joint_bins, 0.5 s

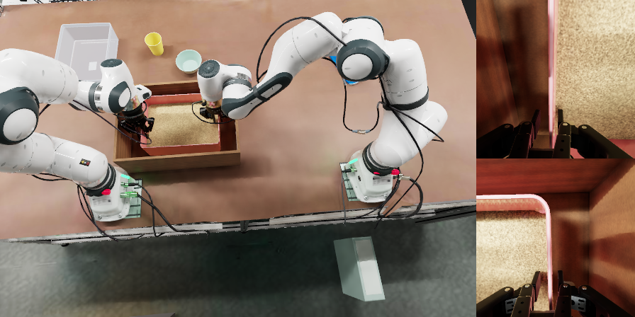R joints 36 40 34 -103 -29 134 87, 242 76 58, -1 0 -100, -2 -100 0, 28. L joints -21 -12 -10 -171 -18 140 -15, 187 391 66, -33 0 -94, 0 -100 0, 28. Camera -315 15 1187, 31 -1 -95, -7 -100 -1

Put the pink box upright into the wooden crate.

117 98 144 134 151 96 115 79 133 63 130 141 138 49 118 79
